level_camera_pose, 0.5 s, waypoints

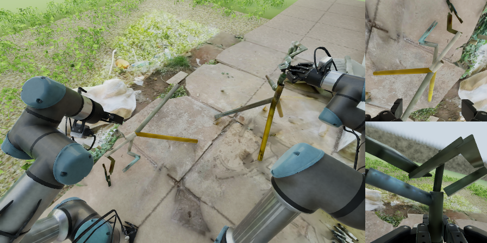R 493 449 713, -52 23 83, 78 -26 56, 21. L -287 517 443, 11 87 47, -97 0 24, 88. Camera 945, 0 76 65, 100 0 0
R623612428448523583578474556021 L428629361511587547403500524088

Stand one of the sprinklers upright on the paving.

R628615431448523582580480557000
